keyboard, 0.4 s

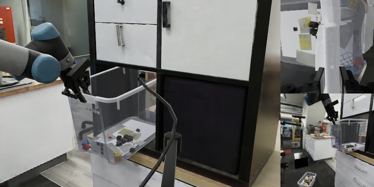R -209 308 1013, 31 85 41, -51 52 -68, 18. Camera 570, 0 28 96, 100 0 0

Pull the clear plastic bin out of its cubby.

> a7 f10 s8 i2 l2 x18
